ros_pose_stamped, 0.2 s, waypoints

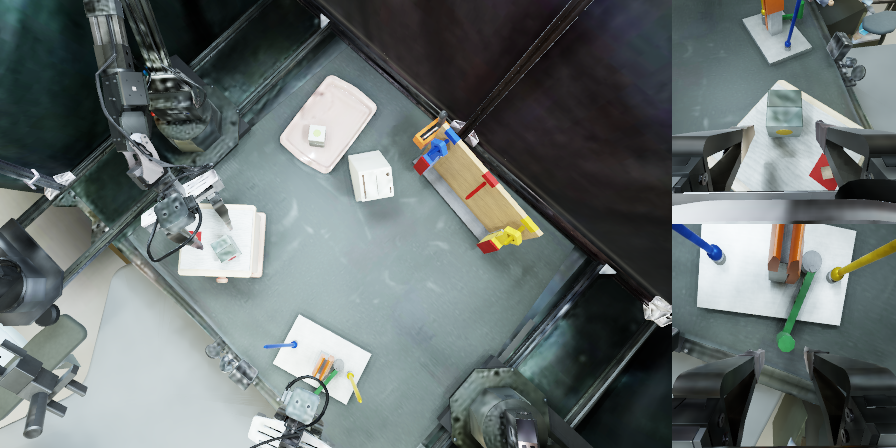R -261 -155 83, 30 2 -96, 39 -91 10, 34. L -129 209 163, -15 -71 -69, -98 21 0, 55. Camera -29 -15 885, 11 10 -99, 69 -72 0
right_pose: {position: {x: -0.2615, y: -0.1554, z: 0.0831}, orientation: {x: 0.967, y: 0.206, z: 0.148, w: 0.020}}
right_gripper: {position: 0.0336}
left_pose: {position: {x: -0.1288, y: 0.2092, z: 0.1630}, orientation: {x: 0.579, y: -0.713, z: 0.247, w: 0.308}}
left_gripper: {position: 0.0555}

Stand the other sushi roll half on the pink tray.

right_gripper: {position: 0.0337}
left_pose: {position: {x: -0.1307, y: 0.2050, z: 0.1591}, orientation: {x: 0.576, y: -0.716, z: 0.248, w: 0.308}}
left_gripper: {position: 0.0560}
